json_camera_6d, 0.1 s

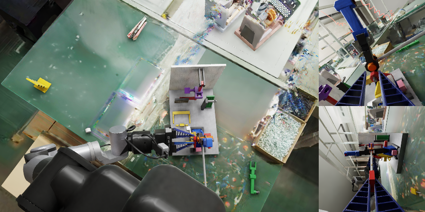R 179 354 916, -3 -96 26, 1 26 96, 10. L 126 129 979, 100 -3 0, 3 96 29, 28. Camera 1130, 0 -28 -96
{"right": {"position": [0.179, 0.354, 0.916], "rotation": [0.999, -0.032, -0.001, 0.009, 0.263, 0.965], "gripper": 0.010}, "left": {"position": [0.126, 0.129, 0.979], "rotation": [0.011, 0.290, -0.957, 0.030, 0.956, 0.291], "gripper": 0.028}}

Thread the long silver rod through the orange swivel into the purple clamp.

{"right": {"position": [0.179, 0.354, 0.916], "rotation": [0.999, -0.034, -0.001, 0.010, 0.264, 0.964], "gripper": 0.000}, "left": {"position": [0.131, 0.129, 0.978], "rotation": [0.011, 0.289, -0.957, 0.029, 0.957, 0.290], "gripper": 0.029}}
